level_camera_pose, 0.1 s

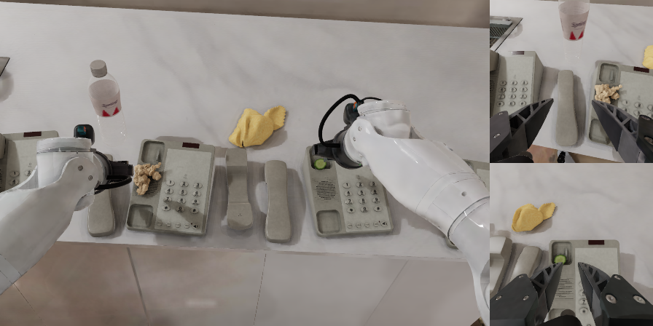R 231 749 643, -5 84 54, 100 0 9, 24. L -251 748 572, -8 78 62, 99 1 11, 62. Camera 862, 4 77 63, 100 -5 0
R558687411495584554600500509024 L437687393492578562599501511062

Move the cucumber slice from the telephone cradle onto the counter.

R557687411495584554600501509023 L447688393494579561600501510064
